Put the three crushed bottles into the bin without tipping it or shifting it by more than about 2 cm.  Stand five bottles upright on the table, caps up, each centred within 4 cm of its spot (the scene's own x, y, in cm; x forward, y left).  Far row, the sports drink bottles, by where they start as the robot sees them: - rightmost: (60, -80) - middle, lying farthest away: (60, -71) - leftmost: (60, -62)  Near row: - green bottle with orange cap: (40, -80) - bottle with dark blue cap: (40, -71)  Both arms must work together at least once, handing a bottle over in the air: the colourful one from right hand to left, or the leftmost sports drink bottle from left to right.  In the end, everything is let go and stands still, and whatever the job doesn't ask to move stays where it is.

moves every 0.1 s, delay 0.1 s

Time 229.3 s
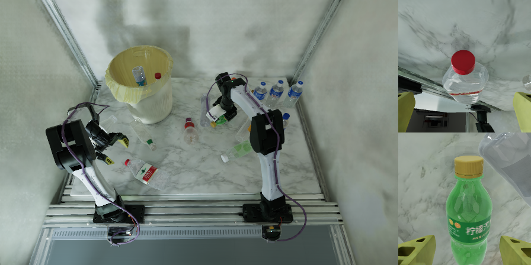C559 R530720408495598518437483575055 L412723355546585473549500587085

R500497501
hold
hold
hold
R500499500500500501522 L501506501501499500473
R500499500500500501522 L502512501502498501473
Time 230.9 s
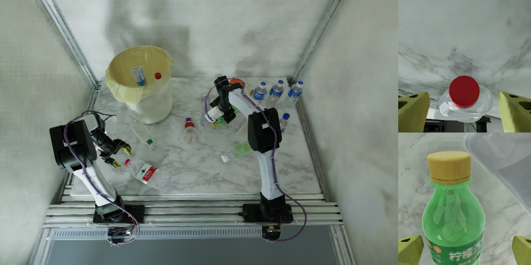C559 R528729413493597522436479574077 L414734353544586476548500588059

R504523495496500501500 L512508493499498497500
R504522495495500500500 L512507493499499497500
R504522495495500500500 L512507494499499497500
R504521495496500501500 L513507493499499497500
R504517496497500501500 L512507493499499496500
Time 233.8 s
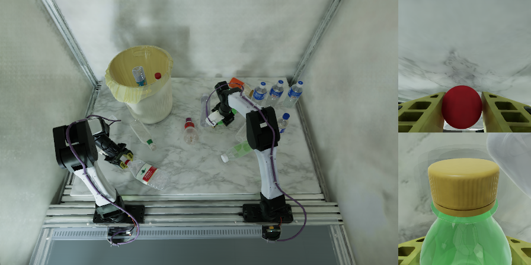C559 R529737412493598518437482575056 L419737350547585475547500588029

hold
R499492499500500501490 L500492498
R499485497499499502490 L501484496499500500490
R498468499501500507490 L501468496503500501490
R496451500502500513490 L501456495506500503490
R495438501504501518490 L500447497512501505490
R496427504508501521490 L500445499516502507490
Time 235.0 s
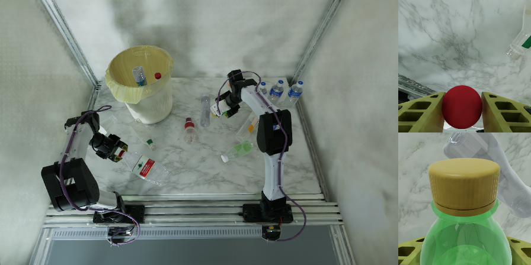C559 R529716412465591524447460575056 L420708350536593509550472582029

R497455501507505519490 L493471506515505510490
R496460503507504515490 L493481506510504508490
R496466504507503510490 L493489506506504506490
R496472504506502507490 L492494507503503505490
R497475503505502505490 L492495507503502505490
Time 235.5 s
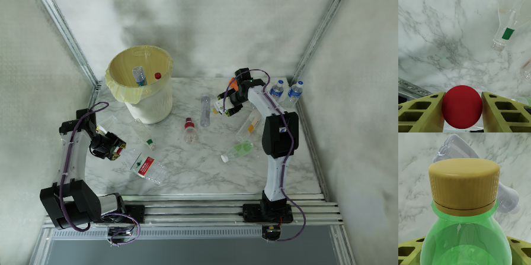C559 R529711412455585526454453576056 L420702350532593519554466577029

R498475502505502505490 L492495507503502505490
R498476502505502505490 L492495507503502505490
R499478503505502504490 L493495507502502504490
R500484503503502503490 L495497505501501503490
R501493502 L497500503
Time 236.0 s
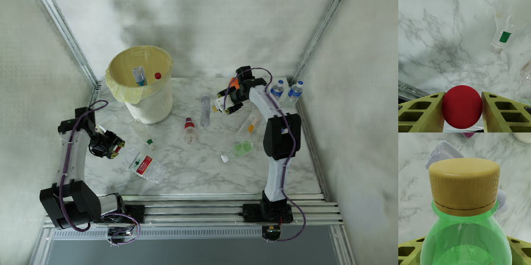C559 R528704412452582530458448574056 L418700352529593521557465575029

L499503501
L500503500
hold
hold
hold
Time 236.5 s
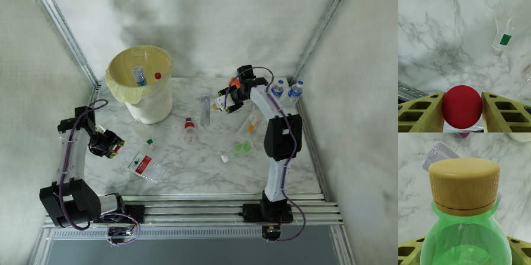C559 R528704412452582531459448575056 L418701352528594520557467575029

R503494504502503503490 L501492503503502501490
R506488507504507507490 L501483507507504503490
R514481506505511511490 L502469512512506506490
R520475503506513514490 L503460515516507508490
R518473503506512513490 L503460512515507508490
R518471503507512514490 L502458510516507508490
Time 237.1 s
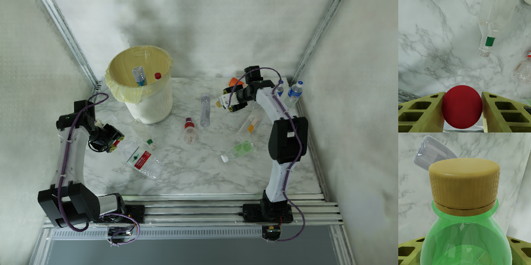C559 R536698414447574542477440577056 L419690357525592532565460565029

R517473501507512514490 L502457510517507508490
R517479499505511513490 L502461509516506507490
R517479499505510512490 L503458510518507508490
R516480500506509511490 L504455511519507508490
R513484499505507510490 L503457511518506508490
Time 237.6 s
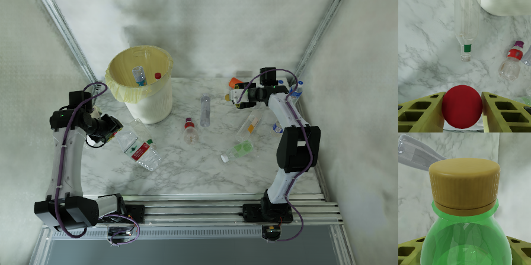C559 R543692413445565552496435576056 L421677361521587544573456552029

R513483498505507509490 L503455511520506508490
R515482499506508510490 L503453512521506508490
R514483498506507509490 L503454512521505507490
R516482498507507509490 L503449514523505507490
R517481498507507509490 L503446516524505508490
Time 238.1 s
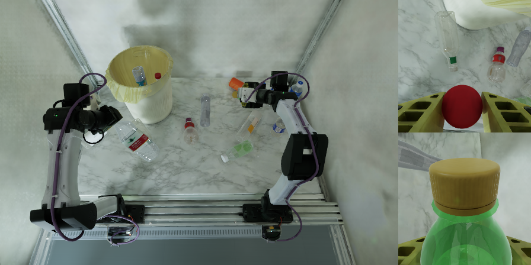C559 R550687412444556561511432573056 L423664364519580556580454538029

R516483498507507508490 L503447517524505507490
R517481497507507508490 L503444517526505507490
R518481497508507508490 L503444517526505507490
R517482497507507508490 L504445516526504507490
R519482496508507508490 L504440515527504507490
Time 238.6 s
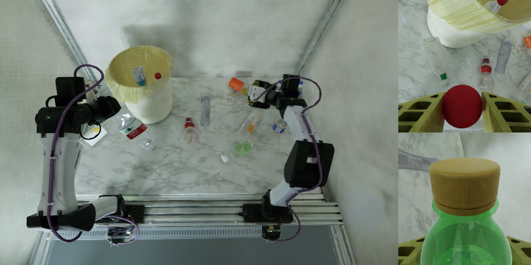C559 R559681410446547570526430567056 L425649367519568570586453522029

R520481495508508508490 L504438515528503507490
R519483495508507508490 L502439513527503506490
R521481495508507507490 L502438513528502506490
R522481495509507507490 L502436512529502507490
R521483494508507507490 L503437511528502506490
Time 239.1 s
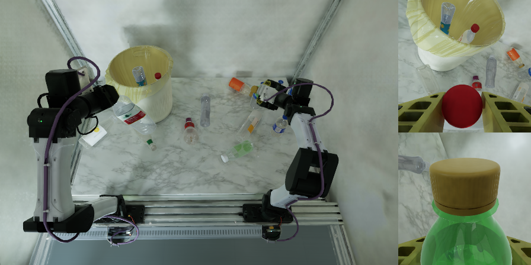C559 R568676407450537578540429559056 L428634370519553582590456507029

R522483493509507507490 L502433511529501507490
R523482492509507507490 L501431511530500507490
R521483492509507506490 L501436511528500506490
R523483491509508506490 L500436515528499507490
R524483490509508506490 L500434518529498509490
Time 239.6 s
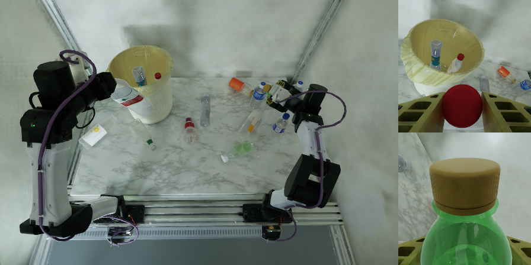C559 R578671403457527586552430548056 L429618372519534592593464495029

R523485491509507506490 L500438518527498508490
R525486489509507506490 L500439522527497510490
R526488488509508506490 L499438526527496511490
R523489488508507505490 L500442526525496511490
R525490486508508506490 L499442527524494512490
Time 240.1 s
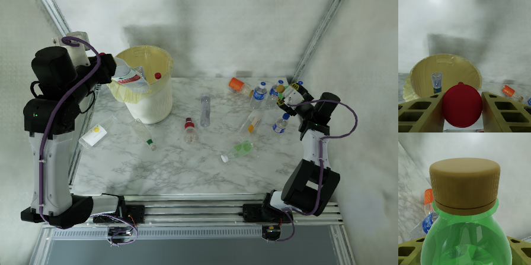C559 R589668398465517592563432537056 L432604381516518597597478488029

R527492484508508507490 L499440526524493513490
R523494486507507506490 L498445519523494510490
R520497488506506506490 L498462524517494509490
R518500489505506506490 L499478529511495508490
R521503486505507507490 L502484537508495508490
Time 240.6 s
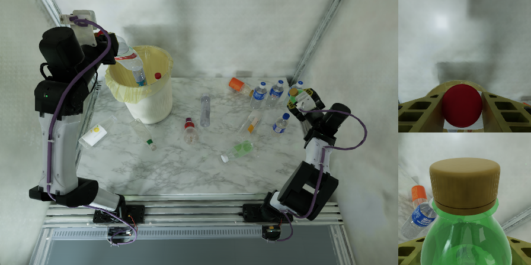C559 R599668393473510596573437527056 L433596392510509599599495490029

R516501490504505505490 L501486528507496505490
R514503491504505505490 L501494525504497503490
R514506491503504505490 L500500521502498502490
R518514489502506507490 L501506524500499502490
R515511492501505505490 L500506521
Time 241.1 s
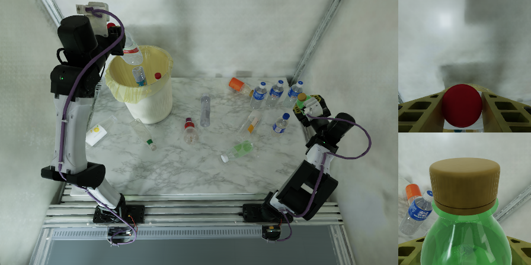C559 R606671388479506598580444521056 L435601404508514599600501492029

R514515494501505506490 L500513523498499501490
R515519495500505507490 L499516524497499501490
R519527494498506509490 L499520526496499501490
R516524496498505507490 L499513521
R514524497498504507490 L499515520497499501490
